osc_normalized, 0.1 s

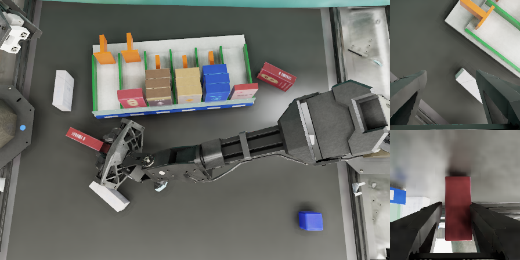R -44 197 33, 28 69 -67, -93 37 -2, 20. L 162 299 216, 31 -32 -90, -72 -69 -1, 42. Camera -137 -3 677, 21 -3 -98, 1 -100 4

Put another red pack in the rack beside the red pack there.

[0.022, -0.008, 0.082, 0.013, 0.067, -0.082, 0.75, 0.000, 0.000, 0.000, 0.000, 0.000, 0.000, -0.51]
